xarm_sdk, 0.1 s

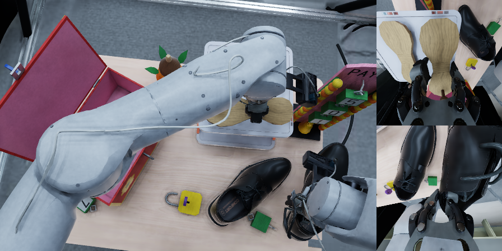R 248 -270 148, -1 0 -100, -29 -96 0, 7. L 463 -136 235, 0 -17 -98, -100 -5 0, 48. Camera 230 0 943, 24 3 -97, 12 -99 0
right.set_servo_cartesian([247.6, -270.2, 148.0, 179.9, 0.4, -16.6])
right.set_gripper_position(53)
left.set_servo_cartesian([463.1, -136.1, 235.0, 179.7, -10.1, -87.2])
left.set_gripper_position(340)

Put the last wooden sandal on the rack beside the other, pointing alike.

right.set_servo_cartesian([247.4, -270.3, 147.9, 179.9, 0.4, -16.6])
right.set_gripper_position(0)
left.set_servo_cartesian([467.1, -138.9, 224.1, 180.1, -9.6, -87.8])
left.set_gripper_position(175)
